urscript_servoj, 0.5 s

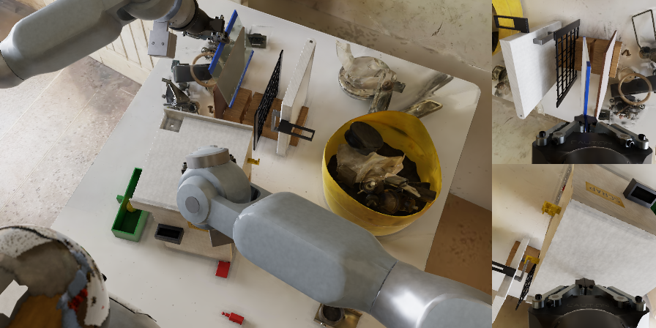R joints -113 -55 104 126 -25 27 -50, 410 52 273, 46 38 -80, -64 77 0, 0. L joints -34 -49 46 -81 22 -34 70, 676 159 277, 50 -20 -84, -16 94 -31, 4. Camera 43 -229 1156, 40 22 -89, 47 -88 0
servoj([-1.9753, -0.9546, 1.8135, 2.1906, -0.4449, 0.4689, -0.8758]) # right
rq_move(255) # right
servoj([-0.6017, -0.8535, 0.7965, -1.4139, 0.3797, -0.5977, 1.2303]) # left
rq_move(245) # left

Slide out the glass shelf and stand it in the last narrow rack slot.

servoj([-1.9811, -0.9572, 1.8019, 2.1928, -0.4377, 0.4780, -0.8800]) # right
servoj([-0.6731, -1.0608, 0.9948, -1.2799, 0.4212, -0.5732, 1.2852]) # left
rq_move(255) # left
